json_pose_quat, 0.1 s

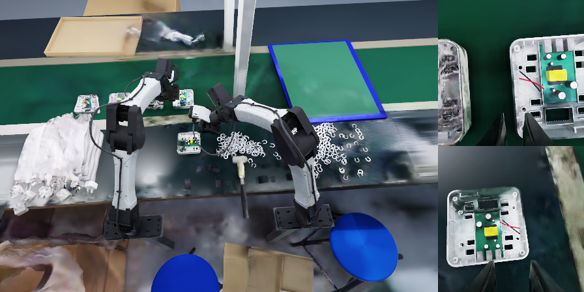R 360 53 93, 10 64 -76, 99 -9 5, 27. L 555 189 62, 44 -2 -90, -4 -100 0, 16. Camera -162 0 928, 46 -2 -89, -6 -100 -1
{"right": {"position": [0.360, 0.053, 0.093], "rotation": [0.212, -0.687, -0.640, -0.270], "gripper": 0.027}, "left": {"position": [0.555, 0.189, 0.062], "rotation": [0.003, 0.974, -0.020, 0.228], "gripper": 0.016}}

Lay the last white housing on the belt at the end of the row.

{"right": {"position": [0.343, -0.028, 0.129], "rotation": [0.168, -0.761, -0.562, -0.276], "gripper": 0.028}, "left": {"position": [0.510, 0.177, 0.100], "rotation": [0.061, 0.943, -0.203, 0.258], "gripper": 0.028}}
